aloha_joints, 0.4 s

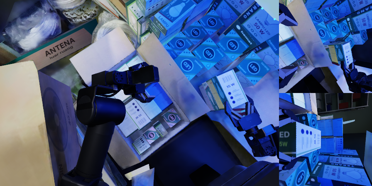R joints 39 -61 43 -143 -11 -15 -77, 229 -215 249, 97 -17 -17, -17 -99 -1, 67. L joints -78 36 -70 -90 26 25 -83, 455 33 345, -29 -57 -76, -89 45 0, 93. Camera 386 133 1175, 8 -5 -100, -55 -83 0
[-1.370, 0.636, -1.223, -1.579, 0.461, 0.431, -1.449, 0.87, 0.676, -1.073, 0.746, -2.494, -0.186, -0.270, -1.340, 0.62]

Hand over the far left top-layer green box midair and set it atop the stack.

[-1.370, 0.636, -1.223, -1.579, 0.461, 0.431, -1.449, 0.88, 0.679, -1.073, 0.746, -2.492, -0.184, -0.271, -1.340, 0.87]
